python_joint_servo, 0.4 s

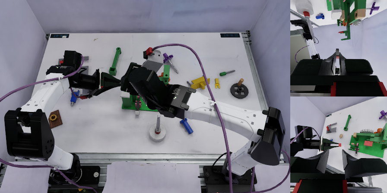R joints 64 89 82 -20 36 51, 277 76 300, 83 39 -39, 15 -84 -53, 43. L joints -5 87 65 -47 54 -105, 307 124 221, 13 -83 -55, 99 7 13, 9. Camera -155 3 955, 48 2 -88, 0 -100 -2
right.servo_j([1.118, 1.553, 1.424, -0.350, 0.633, 0.889])
right.gripper.move(0.043)
left.servo_j([-0.081, 1.516, 1.127, -0.817, 0.949, -1.839])
left.gripper.move(0.009)

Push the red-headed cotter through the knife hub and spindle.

right.servo_j([1.118, 1.553, 1.424, -0.351, 0.633, 0.889])
left.servo_j([-0.072, 1.502, 1.133, -0.810, 0.975, -1.838])
left.gripper.move(0.000)
